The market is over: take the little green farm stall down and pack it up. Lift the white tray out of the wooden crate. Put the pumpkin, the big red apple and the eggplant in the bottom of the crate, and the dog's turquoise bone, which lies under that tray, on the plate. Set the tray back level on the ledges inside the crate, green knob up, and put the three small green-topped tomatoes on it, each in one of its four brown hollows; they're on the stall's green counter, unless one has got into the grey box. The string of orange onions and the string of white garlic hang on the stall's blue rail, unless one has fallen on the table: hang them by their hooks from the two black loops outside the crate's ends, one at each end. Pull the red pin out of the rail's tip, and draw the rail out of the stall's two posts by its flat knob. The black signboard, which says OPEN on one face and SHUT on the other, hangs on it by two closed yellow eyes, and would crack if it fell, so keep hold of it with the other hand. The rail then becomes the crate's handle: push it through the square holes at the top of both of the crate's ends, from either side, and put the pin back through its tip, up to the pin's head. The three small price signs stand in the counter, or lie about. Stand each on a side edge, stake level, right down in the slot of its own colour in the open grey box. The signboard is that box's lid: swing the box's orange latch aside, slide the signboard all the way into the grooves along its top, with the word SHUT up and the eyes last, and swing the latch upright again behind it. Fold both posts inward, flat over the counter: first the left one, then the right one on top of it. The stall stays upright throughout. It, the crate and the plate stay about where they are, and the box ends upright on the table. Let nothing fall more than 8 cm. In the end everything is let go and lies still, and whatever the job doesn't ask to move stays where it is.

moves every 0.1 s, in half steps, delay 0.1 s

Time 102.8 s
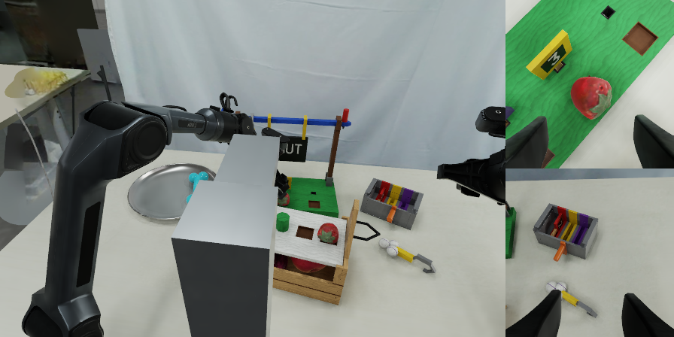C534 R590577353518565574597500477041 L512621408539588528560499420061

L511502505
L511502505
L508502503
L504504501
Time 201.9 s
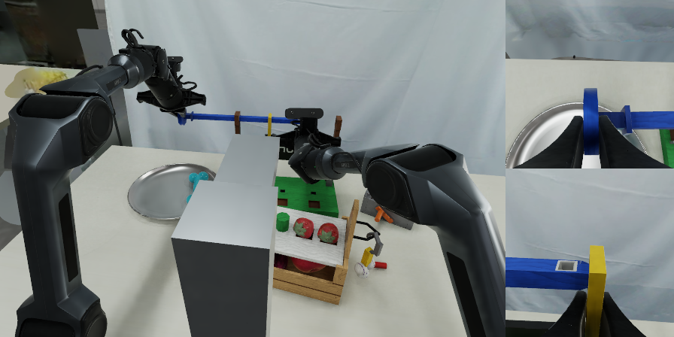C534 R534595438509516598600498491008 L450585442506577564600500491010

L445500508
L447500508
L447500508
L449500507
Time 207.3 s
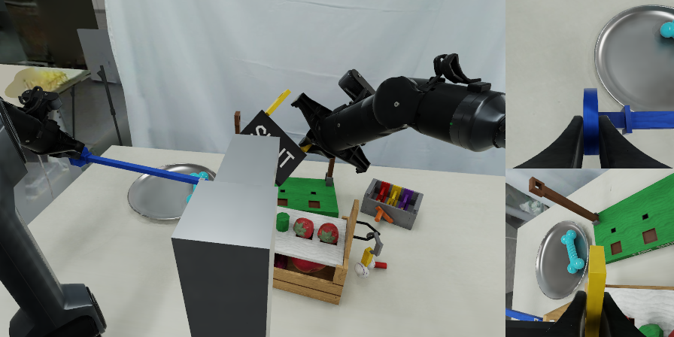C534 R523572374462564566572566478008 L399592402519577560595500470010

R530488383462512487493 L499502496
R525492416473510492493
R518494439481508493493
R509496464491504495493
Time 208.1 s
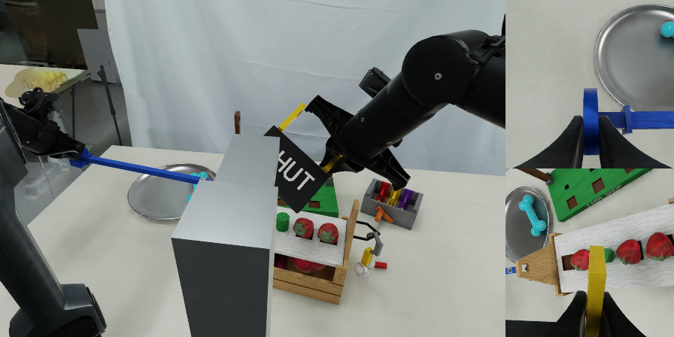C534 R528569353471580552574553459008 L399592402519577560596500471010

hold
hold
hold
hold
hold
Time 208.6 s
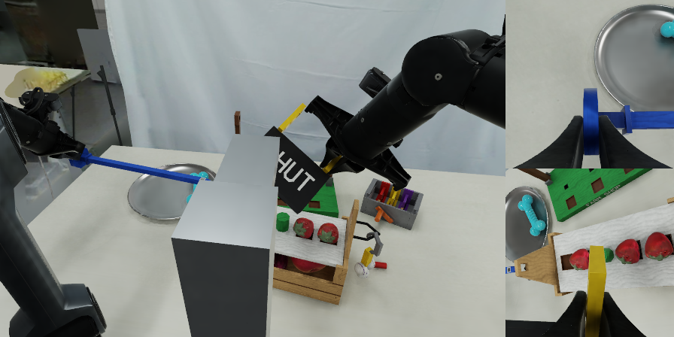C534 R528569353472580552574553459008 L399592402519577560596500471010

hold
L512502496
L521502493500500498491
L529502492
L533500493
L532500496
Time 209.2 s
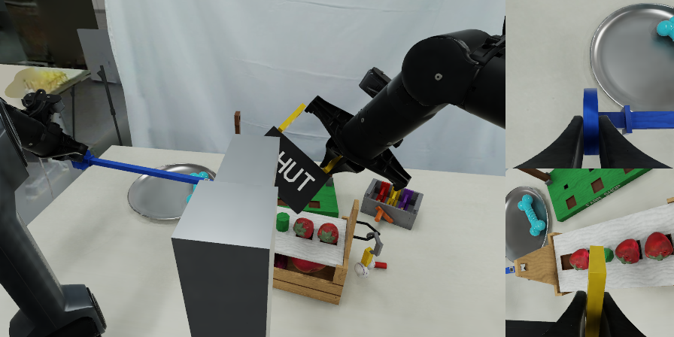C534 R528569353472580552575553459008 L402593400519578560596499471010

L530500496
L520500497
L512500500
L506500501
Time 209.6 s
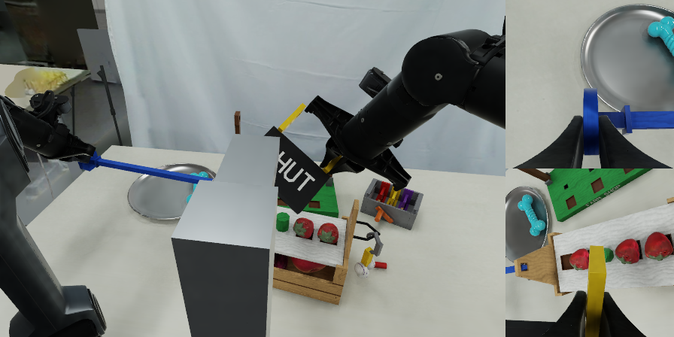C534 R528569353472580552575553459008 L405593399519577560596499471010

L504500501
L504500501
L504500501
L504500501
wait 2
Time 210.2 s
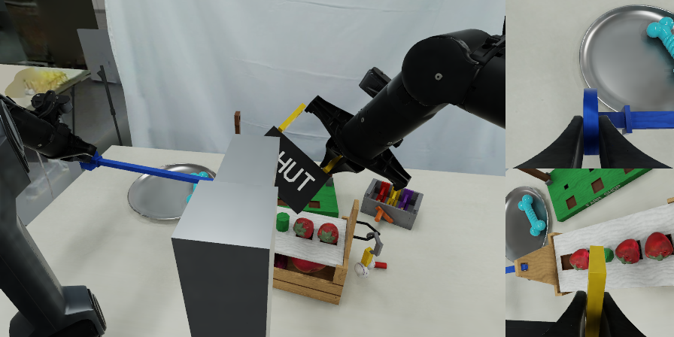C534 R528569353472580552575553459008 L406593399519577560596499471010

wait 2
L520500495
L539500488
L554502484
L558502482
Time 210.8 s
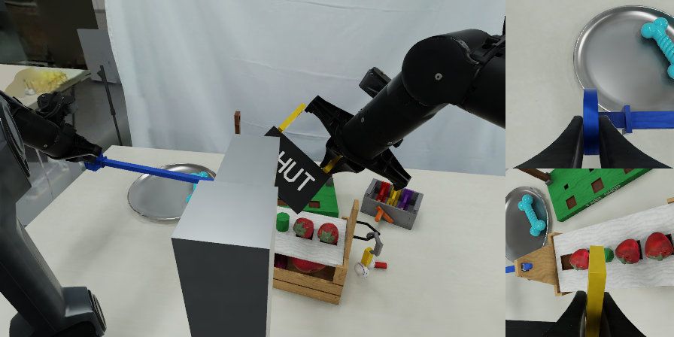C534 R528569353472580552575553459008 L410592398519577560596499471010

L558502482
L556502482
L556500482
L556500482
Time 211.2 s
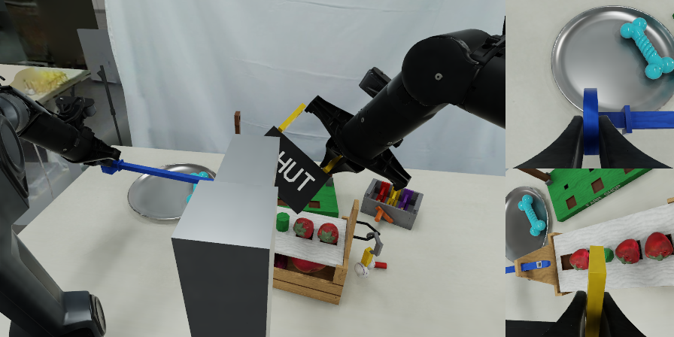C534 R528569353472580552575553459008 L422592395519577560595499470010

L554500482
L554502482
L554502482
L556502482500498498491
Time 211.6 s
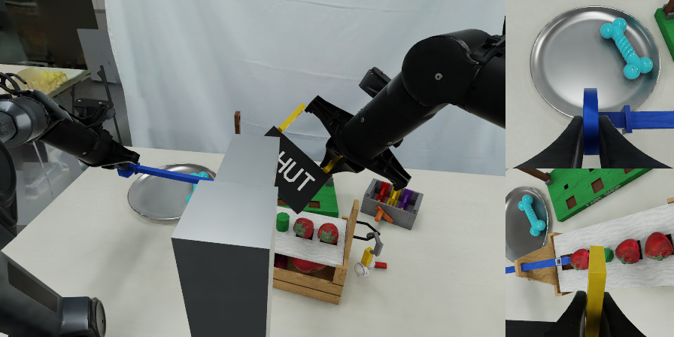C534 R528569353472580552575553459008 L432592392519577560595499470010

L556500484
L554500484
L552500485
L552500485
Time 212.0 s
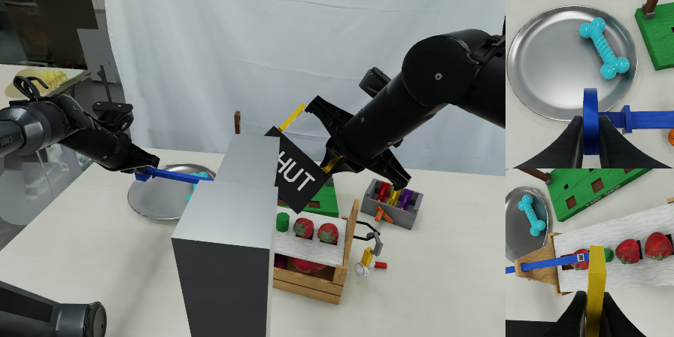C534 R528569353472580552575553459008 L441593389520578560595498470010

L547500487
L541500488
L537498491
L535498491
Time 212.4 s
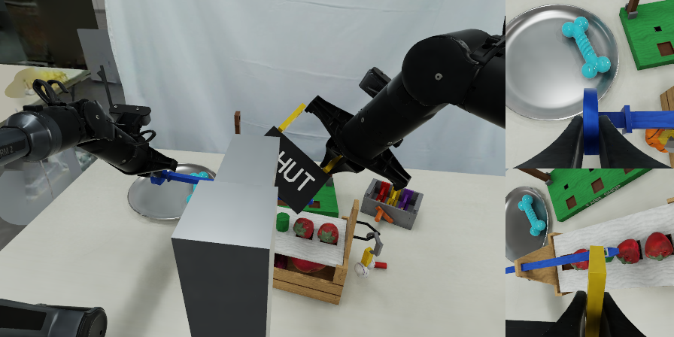C534 R528569353472580552575553459008 L449593386519578560596498471010

L535498491
L535500491
L539500490502500500491
L543500490
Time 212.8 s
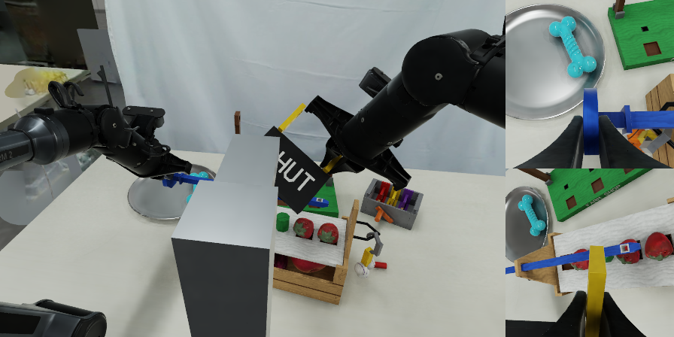C534 R528569353472580552575553459008 L456593384519578560596498471010

L539500492
L533498493
L520500499
L508500503
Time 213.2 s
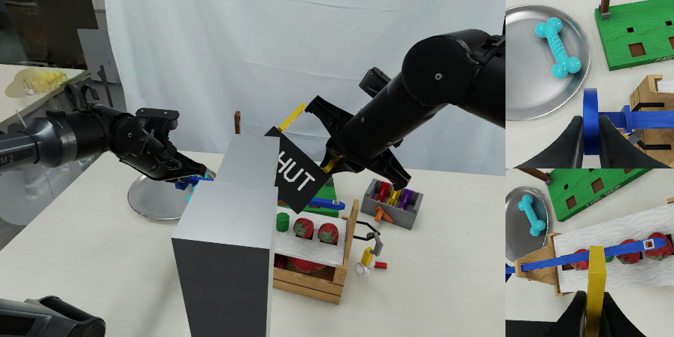C534 R528569353472580552575553459008 L463593381520577560596498471010

L501500504
L499500504
L499500504
L499500504
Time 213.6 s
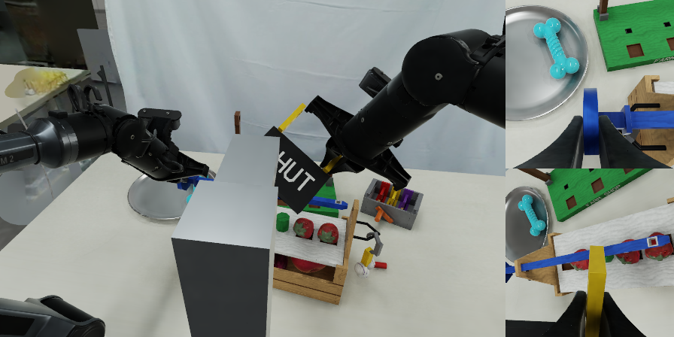C534 R528569353472580552575553459008 L463592381519577560596498472010

L499500504
hold
hold
hold
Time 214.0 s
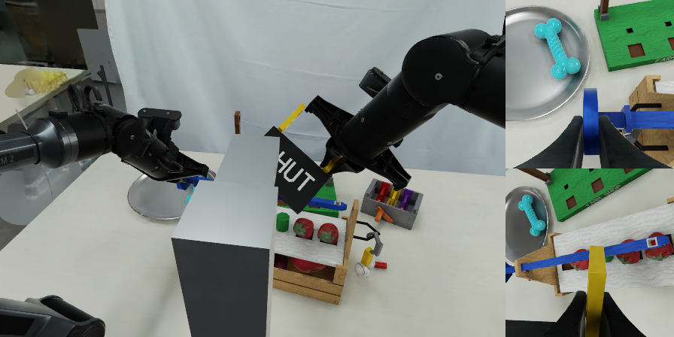C534 R528569353472580552575553459008 L463593382519577561596499472010

hold
L510500501
L518498497502502502491
L523498495
L525500492
L523500493
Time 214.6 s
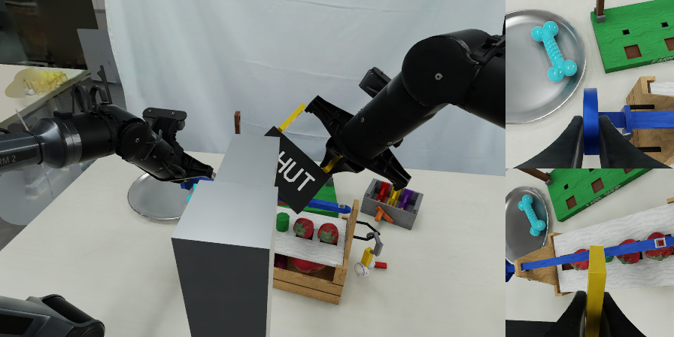C534 R528569353472580552575553459008 L466592381519577562595500470010

L521500493
L513500494
L506500497
hold
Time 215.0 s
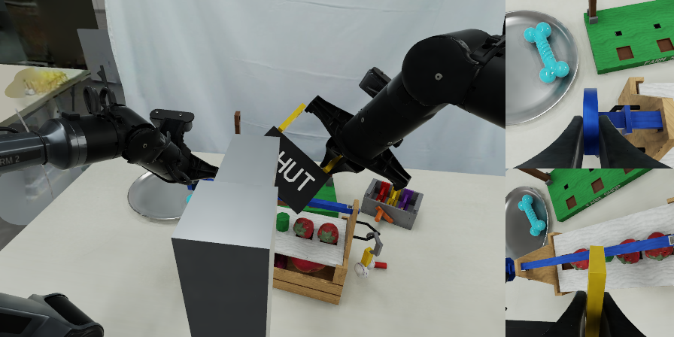C534 R528569353472580552575553459008 L468592380519576562596500471010

hold
hold
L507500495
L515500492496500501491
L519500491
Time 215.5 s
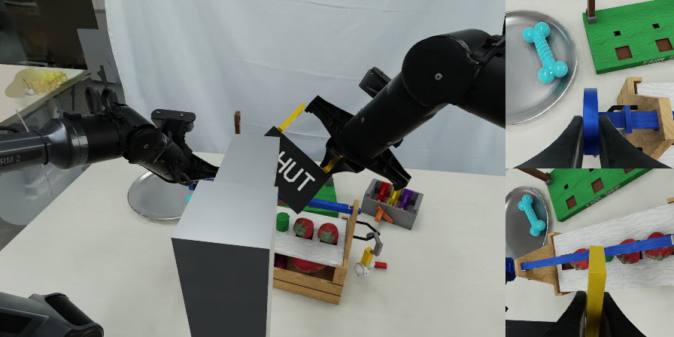C534 R528569353472580552575553459008 L470592380519577561596500470010

L519500491
L519500491
L517500492
L509500493
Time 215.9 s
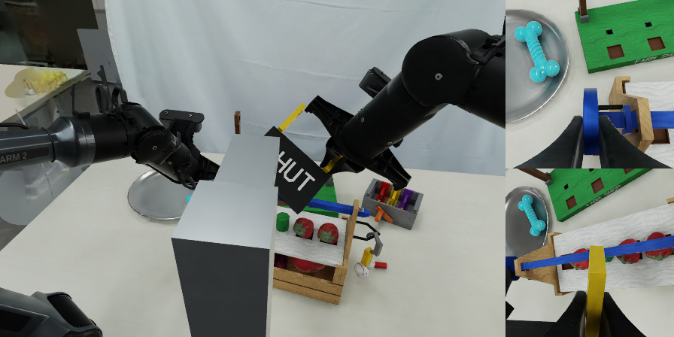C534 R528569353472580552575553459008 L473592379519577561595500470010

L503500495
hold
hold
hold
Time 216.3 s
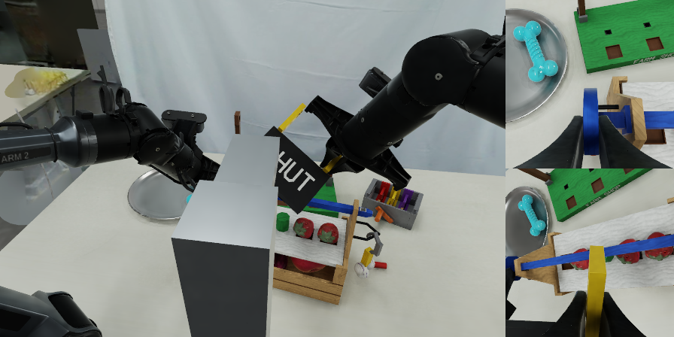C534 R528569353472580552575553459008 L474592379519577561596500471010

hold
L502500498500500500514
L500500498500500500513
R499502508498512512493 L499482490500500500509
R496502515495524525493 L492462483
R488504528490544546493 L491452479502500498500
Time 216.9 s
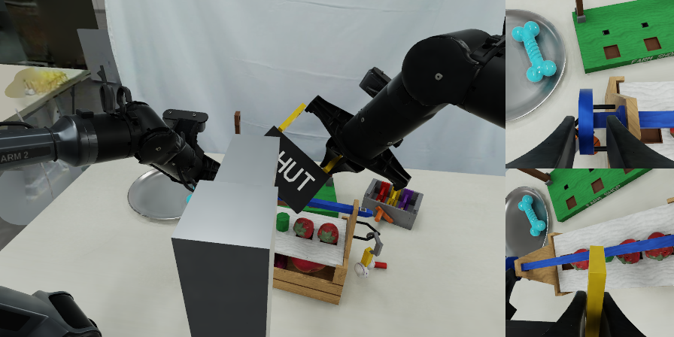C534 R528569353471580553573554458008 L474591378519577561596500470021

R481506539489556562493 L493448477503502495500
R478508545484564575493 L504456487512504482500
R477508550483566581493 L516462498522506469500
R477510550481562581493 L531462504537508446500
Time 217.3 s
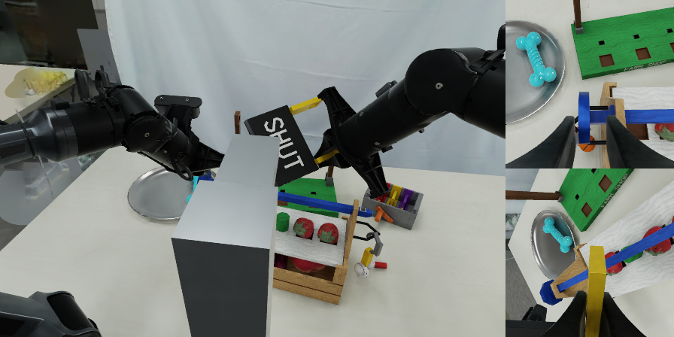C534 R526569358464573558536569437008 L475583376524573564595496469021

R477512550479558580493 L541462506549512431500
R478514545481550569493 L542460498549514418500
R480514543482542561493 L539454490551518414500
R477516540489530550493 L533448473542524413500
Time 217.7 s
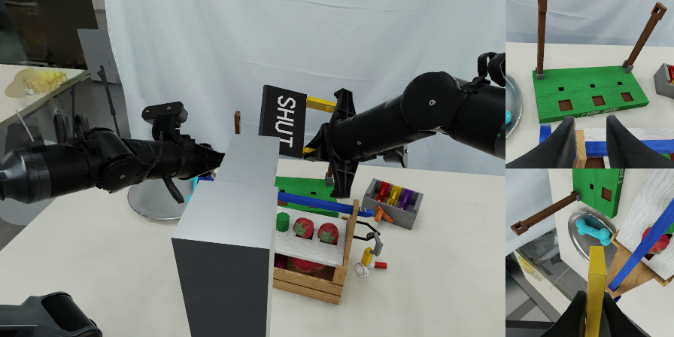C534 R521571365454561564482565426008 L483578376554537576584467457021

R475520536492524544493 L529446462536528412500
R474526534496516531493 L527446450525532420500
R472530532501508522493 L523450446521532430500
R475526524504502512493 L520458457513528448500
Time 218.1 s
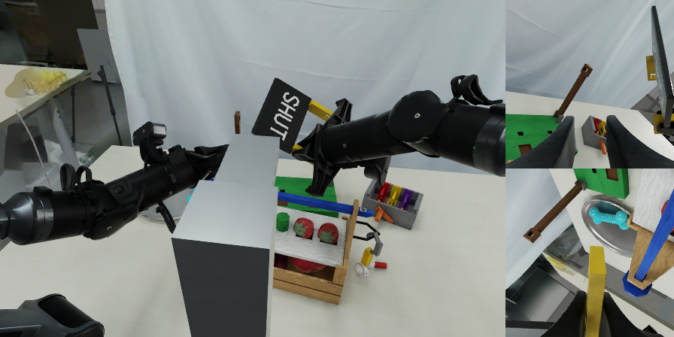C534 R517573370450554567463557426008 L488571370572499570558445440021

R478524519505500505493 L517468465509522460500
R490516512 L518478487505514477500
R497512508 L521486505502504488500
R501510506 L512494512
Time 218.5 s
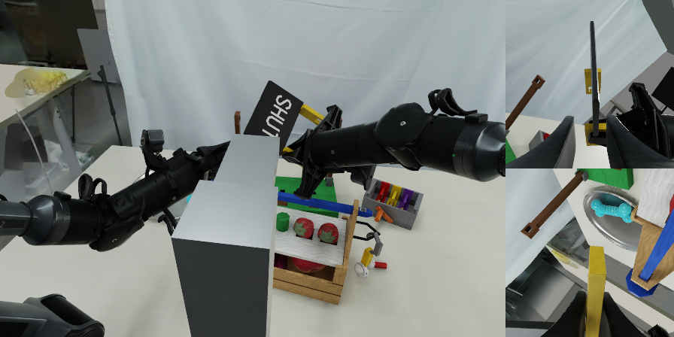C534 R514575372447551568462557428008 L493566366578482560537437432021

R501510504 L502494512
R501510504 L495494507
R501510504 L494494503
R501508504 L494494503
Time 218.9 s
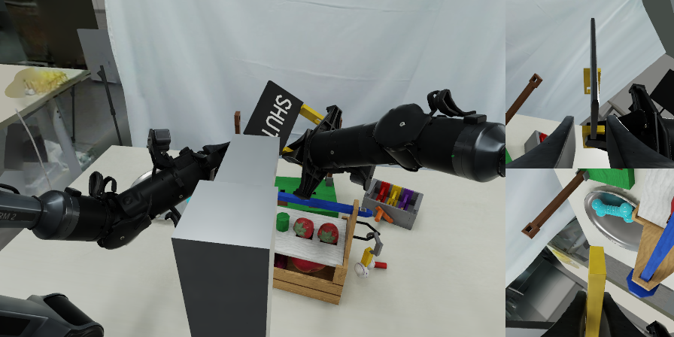C534 R514576372448551568461557428008 L494566367578482560536436432021

R500506502 L492494503
L494496503
L494498503
L496500503
